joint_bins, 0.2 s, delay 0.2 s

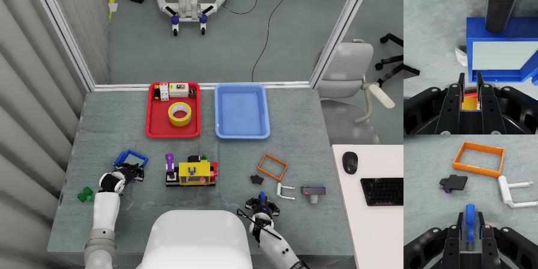R joints -5 -25 39 -94 49 48 23, 393 -275 38, 72 -19 -66, -25 -97 0, 24. L joints -27 14 -5 -54 102 30 34, 529 250 46, 63 -30 -72, 43 90 0, 18. Camera -14 -23 1292, 49 0 -87, 1 -100 0

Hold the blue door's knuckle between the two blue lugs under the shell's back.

94 127 136 148 117 123 175 93 128 128 128 128 128 128 128 51
